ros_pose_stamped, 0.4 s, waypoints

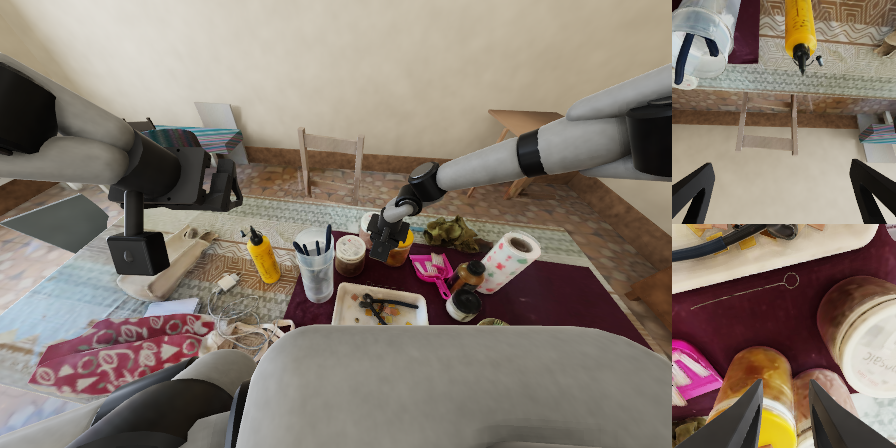R 445 -76 157, 1 1 -100, 38 92 2, 29. L 314 254 443, 55 -5 -84, 5 100 -3, 89. Base. Camera 63 59 649, 69 0 -72, 1 -100 0
right_pose: {position: {x: 0.4449, y: -0.0758, z: 0.1567}, orientation: {x: 0.194, y: 0.981, z: 0.008, w: 0.005}}
right_gripper: {position: 0.0293}
left_pose: {position: {x: 0.3138, y: 0.2536, z: 0.4426}, orientation: {x: 0.022, y: 0.958, z: -0.020, w: 0.286}}
left_gripper: {position: 0.0893}
base: {forward: 0.0000, left: 0.0000, turn_left: 0.000}

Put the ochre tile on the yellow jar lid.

right_pose: {position: {x: 0.3566, y: 0.0044, z: 0.0727}, orientation: {x: 0.362, y: 0.932, z: 0.005, w: 0.001}}
right_gripper: {position: 0.0301}
left_pose: {position: {x: 0.3138, y: 0.2537, z: 0.4425}, orientation: {x: 0.021, y: 0.958, z: -0.020, w: 0.286}}
base: {forward: -0.0001, left: 0.0000, turn_left: 0.000}
